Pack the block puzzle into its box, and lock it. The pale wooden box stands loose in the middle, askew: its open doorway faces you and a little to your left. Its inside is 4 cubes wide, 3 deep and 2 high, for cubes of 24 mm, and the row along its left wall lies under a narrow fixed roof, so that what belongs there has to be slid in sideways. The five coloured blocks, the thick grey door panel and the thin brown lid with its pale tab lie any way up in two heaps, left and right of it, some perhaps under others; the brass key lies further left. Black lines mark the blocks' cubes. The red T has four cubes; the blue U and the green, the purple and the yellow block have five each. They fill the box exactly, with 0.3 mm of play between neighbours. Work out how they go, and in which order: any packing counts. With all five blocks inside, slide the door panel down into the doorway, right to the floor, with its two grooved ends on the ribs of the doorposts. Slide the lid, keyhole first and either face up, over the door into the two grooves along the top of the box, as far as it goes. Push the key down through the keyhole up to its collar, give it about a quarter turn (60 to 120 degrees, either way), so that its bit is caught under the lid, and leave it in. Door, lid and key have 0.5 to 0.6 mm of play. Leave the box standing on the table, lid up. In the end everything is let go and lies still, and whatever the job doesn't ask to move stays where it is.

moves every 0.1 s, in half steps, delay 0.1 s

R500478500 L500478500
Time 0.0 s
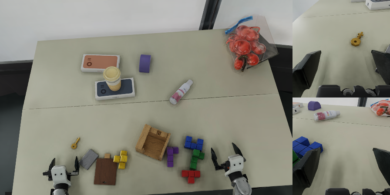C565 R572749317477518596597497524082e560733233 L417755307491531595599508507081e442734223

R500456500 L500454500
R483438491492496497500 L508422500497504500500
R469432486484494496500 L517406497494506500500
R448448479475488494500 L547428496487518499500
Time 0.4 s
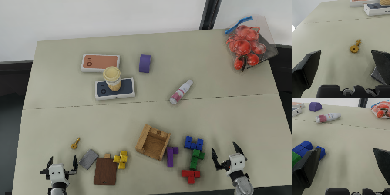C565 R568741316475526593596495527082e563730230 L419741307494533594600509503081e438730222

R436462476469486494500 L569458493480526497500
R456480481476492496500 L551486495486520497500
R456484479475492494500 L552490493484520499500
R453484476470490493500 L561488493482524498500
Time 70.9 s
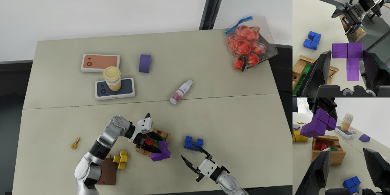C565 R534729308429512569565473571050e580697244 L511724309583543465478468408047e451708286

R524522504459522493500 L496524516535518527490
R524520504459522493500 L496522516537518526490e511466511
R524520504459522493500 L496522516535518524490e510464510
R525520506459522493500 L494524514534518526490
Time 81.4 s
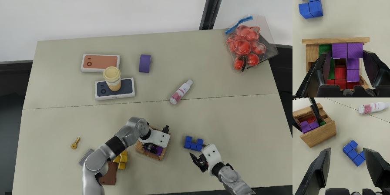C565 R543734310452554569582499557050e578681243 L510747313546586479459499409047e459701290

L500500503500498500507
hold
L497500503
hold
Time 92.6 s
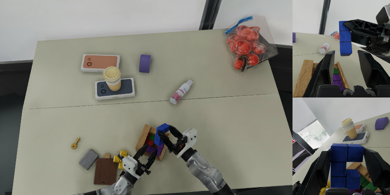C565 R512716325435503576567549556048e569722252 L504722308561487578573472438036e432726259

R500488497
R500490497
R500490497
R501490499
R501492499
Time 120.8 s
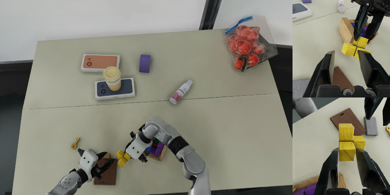C565 R480738304438568460429474565024e535702287 L466731303572535560569474433036e420683248

R503468503462520524490 L516480501499504456500
R506468506462522524490 L518478502499504456500
R506468506463522522490 L518478502499504456500
R503466503463520522490 L518480499499506456500
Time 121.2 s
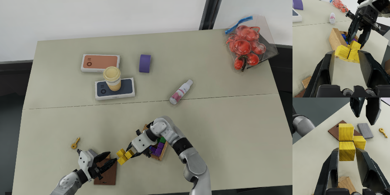C565 R481735305427552456440482578024e537705286 L468728302579518559560458432036e418690246

R503466503463520522490 L517480500499506456500
R504466504463520522490 L518480499499506456500
R507468504463520522490 L518478499499506456500
R506466503465518524490 L518478499499508456500
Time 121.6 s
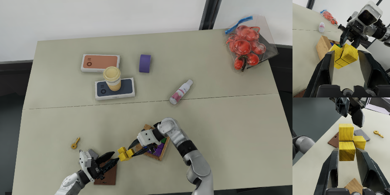C565 R483732305415531457454498589024e541709284 L471725302583493556542441431036e418701245

R506466503466518522490 L518478499497508458500
R504466504466520522490 L520480497496508456500
R504466504463520522490 L520480497497508455500e516560490
R504464504465520524490 L521478499497508455500e520566489
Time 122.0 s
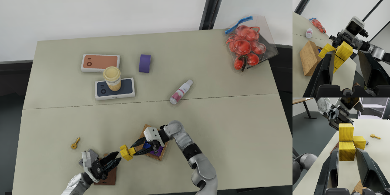C565 R485729306407512465466514593024e546712282 L474722301580472553522431431036e419709244

R504464504465518524490 L514482500500504472500
R506464503465518524490 L508486500503504489500
R507464504465520524490 L504492499
R507464504465520524490 L504492499
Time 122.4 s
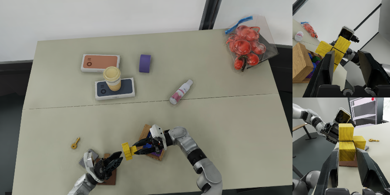C565 R486726307403495477477533592024e551715278 L475721301578467553516429431036e421715243

R507462504465518524490 L506492500e506514489
R507462504466518522490 L506492500e507518487
R508462506466520522490 L504494499
R507462504466520522490 L503496500
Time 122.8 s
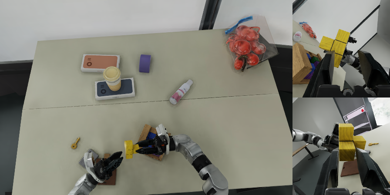C565 R488723308402483491483549586024e555718274 L475721301578465552515429431036e421716242

R507462504467518524490
R510462504469516522490
R507466504479512518490 Le509516486
R508468503479512518490 Le507516484
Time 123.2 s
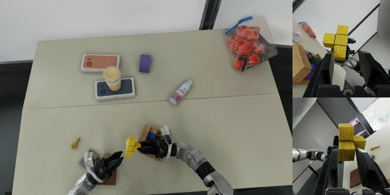C565 R489720309404473506487564576024e559720270 L476720301578465552514429431036e422717241

R508468503476516518490
R508470503480512517490
R503472500491506511490
R500480500499502507490
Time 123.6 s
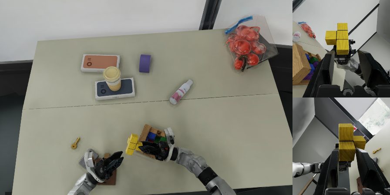C565 R490718310407469517488572568024e561722266 L476720301578465552514430430036e422718240

R500484497
R501486499
R501486499
R501488499
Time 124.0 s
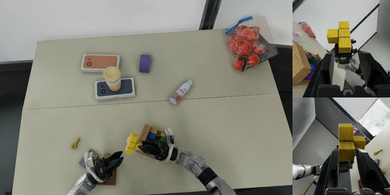C565 R490717310407468517488572568024e561722266 L476720301578465552515430431036e422718240

R501492499
R501496499
hold
hold
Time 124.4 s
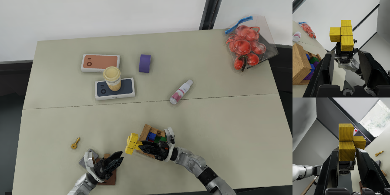C565 R490716310407466517487571569024e561722266 L476721302578465552515429431036e423718240

L507492507
L515488513
L517486511501502501500
L517488509
L517492509e510516501
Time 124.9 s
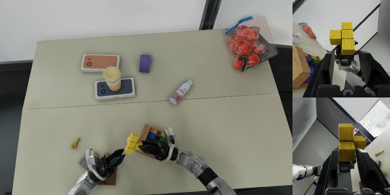C565 R490716310407466517487571569024e561722266 L478719304578466552516429431036e423720241

L517490509e513520501
L516488507
L514490509
L516486507
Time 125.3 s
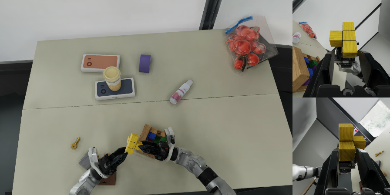C565 R490716310407466517487571569024e561722266 L480718306578466552516429431036e425722242

L514490506
L510494501501502499474
L507494499501502499474
L503498500500500500485
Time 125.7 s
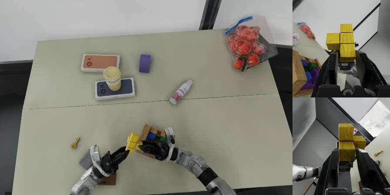C565 R491716310407467518488572569024e561722266 L481717306578466552515430430023e425722243

L503498500500500500487
L503498500500500500487
L503498500500500500487
hold
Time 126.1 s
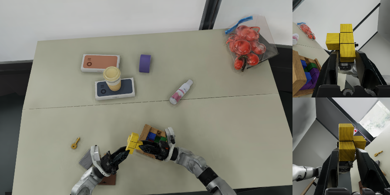C565 R491716310407467518487571569024e561722266 L481717306578466552515430430023e425722243

hold
hold
hold
R499500499500498500514
R499500499500498500512
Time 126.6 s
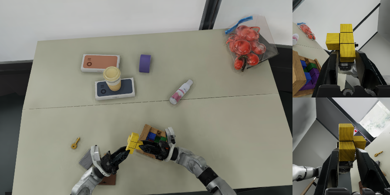C565 R491716310407466517487571569026e561722266 L482717306578466552515430431023e425722243

R497500500500500500509
R500504506 L497496500
R500504506 L497496500
R500502503
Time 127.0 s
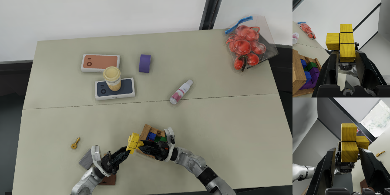C565 R490716309408466516486571569035e561722266 L482717306579466552515429431023e425722243

R524512499
R547520493
R568528492503506486500 L508506506500494514490
R574530492506512475500 L520514509498488530490
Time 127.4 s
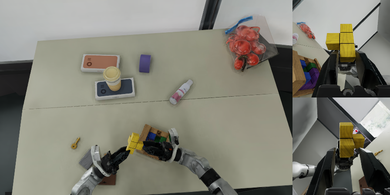C565 R499719309406470519492572569035e564720263 L482718307579470554520430431023e425722243

R548516492506508480500e527494468 L518508504500492525490
R535508496507510479515e520496469 L521510502500492525490
R538510502510514470515 L525514506498490533490e500500500
R549514502512518460508 L531516506498486538490
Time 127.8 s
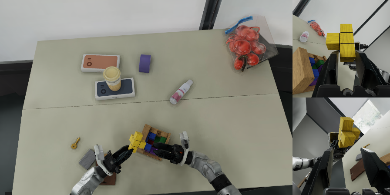C565 R506722308405482524505569572049e570718258 L485720308580483558535434434023e424720244

R548516503512518460500 L531516509498486541490
R548514503512520460500 L530516507498486541490
R549514505513520462500 L531518506497486542490
R548514503513520462500 L530520504497486542490
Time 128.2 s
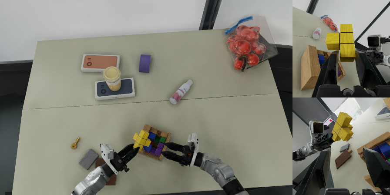C565 R514725308406504534529561573049e575711252 L491722310575503566556445438023e424720247

R549514505513520462500 L530522504497486542490
R551512506513520459500 L528524503496486544490
R551512506513520459500 L528526503494486542490
R552512505513520459500 L528526503494486542490
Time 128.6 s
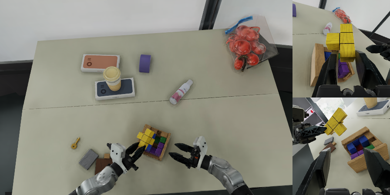C565 R522728309414524545551547572049e579703247 L496724312566522572574462444023e426720255

R554514506513520459500 L528530503493486544490
R552512507513520459500e506464475 L527530502493486544490
R552512507513520459500e503464477 L525532500493486544490
R552510507513520459500 L523532503493484544490
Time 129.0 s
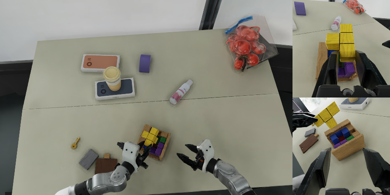C565 R531732309428540556569529567049e580695243 L502727313552538577585480452023e433721266

R549504510514518460500 L518532504493486541490
R537502509511512472500 L511528503494490531490
R528500506509508480500 L501530501496492521490
R525502506507508484500 L501528501499494513490
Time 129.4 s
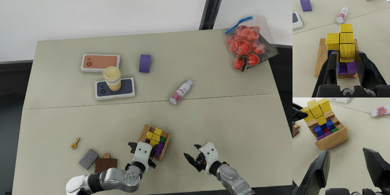C565 R537733310441549564578512562049e580689241 L505731314539549578591495458023e441722274

R524504504506508483500 L503524503500498508490
R520502506506506486500 L503520503501498507490
R518504504504504487500 L503520503500498506490
R520504503504504487500 L504518501500498506490
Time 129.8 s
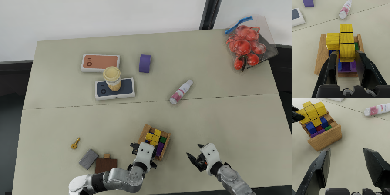C565 R540734310447551568580506559049e579686241 L505735314536551578591498459023e443723274

R521506502503506486500 L504518501
R516504501503504489500 L503514500
R510502501501502493500 L503508500
R510502501
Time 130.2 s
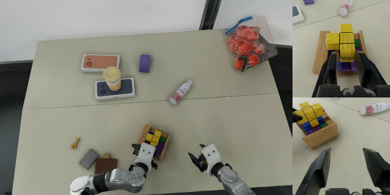C565 R542734310450552569582501558049e579684241 L505737314534551579592500460023e444724274

R508502500
R510502501
R508504500
R507502501
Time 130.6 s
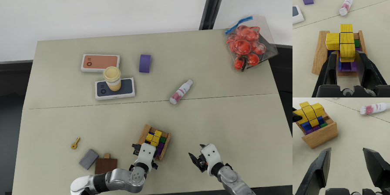C565 R542734310451553569582500558049e579684241 L506737314535551579592500460023e444724274

R504502501
hold
hold
hold
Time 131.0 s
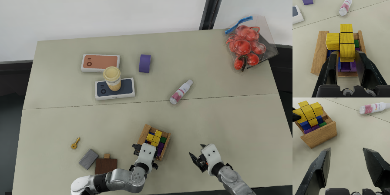C565 R542735310451553569582500558049e579684241 L506737314535551579592500460023e444724274

hold
L496498499501498501490
L493496499
L496500499501498504490
L500506497500500508490
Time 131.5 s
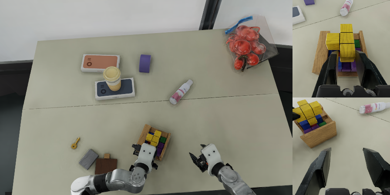C565 R542735310451553569582500558049e579684241 L505737314533551580592501461023e444724274

L503510497500500508490
L506510497
L504508499499500501490
L503508500499500499490
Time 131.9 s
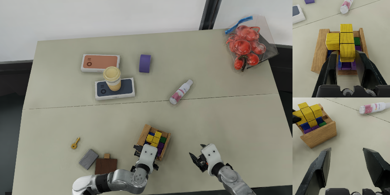C565 R542735310451553569582500558049e579684241 L506739314531552579592504461023e445725274

L500512500494500497490
L499516499494500497490
L499512499
L497510500
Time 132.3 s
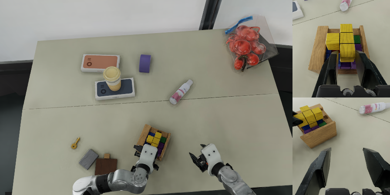C565 R542735310451553569582500558049e579684241 L506741314532554578592501461023e445725273

L499510501
L497510500
L497510500
L499510499
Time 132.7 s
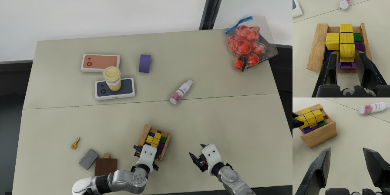C565 R542735310451553569582500558049e579684241 L506742314532554578592501461023e445726273

L499512501
L500510503
L501508504
L500506503
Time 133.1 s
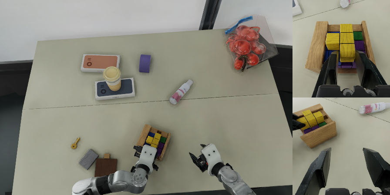C565 R542735310451553569582500558049e579684241 L506744314532554578592501461023e445726272

L499508501501500499490
L497510500503500497490
L497512500
L496516499503500500490
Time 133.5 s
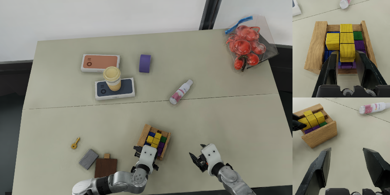C565 R542735310451553569582500558049e579684241 L506744314533551579592500461023e444727271

L496518496504500501490
L496516496
L494516497
L494516497496502504490
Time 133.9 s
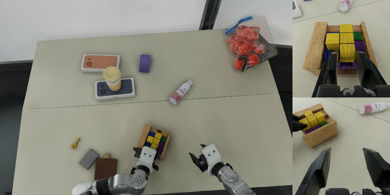C565 R542735310451553569582500558049e579684241 L506745315534548581592500462023e444728270

L494516497496502504490
L494516494496500504490
L500500500500500500490
hold
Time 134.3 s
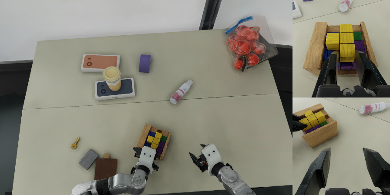C565 R542735310451553569582500558049e579684241 L506745315534548581592500461023e444728270

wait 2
L500500500497500503490
L501498499494498503490
L501502499494498503490
L501506499
L501506499
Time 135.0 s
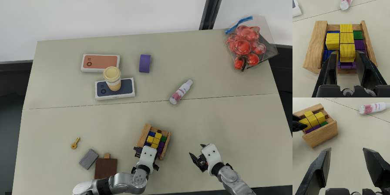C565 R542735310451553569582500558049e579684241 L506745315532551580593500462023e445728270

L500506497
L500508497
L501510499
L500508500
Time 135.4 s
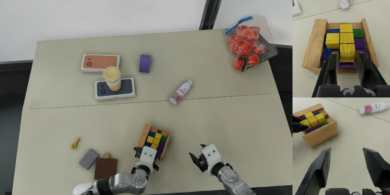C565 R542735310451553569582500558049e579684241 L506747315532551580593500462023e445728270

L501504499
hold
hold
L501500499500500500514
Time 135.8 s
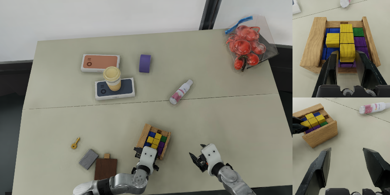C565 R542735310451553569582500558049e579684241 L506747315532551580593500462023e445729269

L501500499500500500507
hold
hold
hold
